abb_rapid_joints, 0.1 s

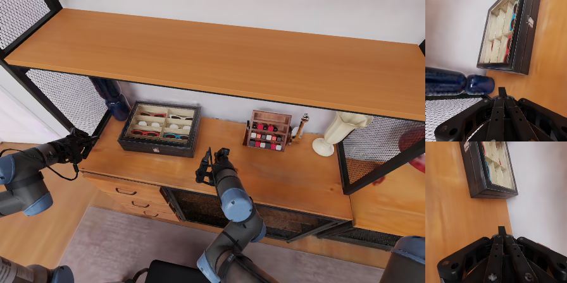R joints -32 -122 -110 12 61 -45, 598 -18 147, 76 30 -57, 63 -17 75, 0. L joints -59 -106 -140 20 53 97, 579 488 149, 79 -22 -57, -61 -24 -76, 0. Camera 217 -73 855, 52 10 -85, 19 -98 0
T_ROB_R: MoveAbsJ [-32.4,-122.3,-110.3,11.6,61.2,-45.2], vmax, fine, tool0;
T_ROB_R: g_MoveTo 0.4;
T_ROB_L: MoveAbsJ [-58.8,-105.5,-139.6,19.9,53.1,97.3], vmax, fine, tool0;
T_ROB_L: g_MoveTo 0.1;

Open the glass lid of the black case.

T_ROB_R: MoveAbsJ [-32.3,-124.2,-108.6,12.7,61.4,-47.2], vmax, fine, tool0;
T_ROB_R: g_MoveTo 0.2;
T_ROB_L: MoveAbsJ [-58.9,-107.1,-138.9,20.5,52.6,99.2], vmax, fine, tool0;
T_ROB_L: g_MoveTo 0.0;
